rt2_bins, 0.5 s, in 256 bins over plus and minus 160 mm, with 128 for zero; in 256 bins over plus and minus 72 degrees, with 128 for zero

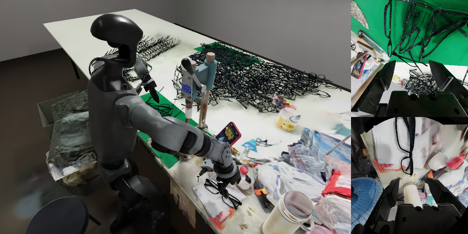R 181 -401 78, 21 -29 -93, 97 18 17, 59. L 238 159 79, 20 -47 -86, 40 84 -37, 71. Camera -157 -570 665, 43 62 -65, 82 -57 0

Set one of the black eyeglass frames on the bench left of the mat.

0 128 128 128 128 128 128 69 129 133 128 130 128 128 30
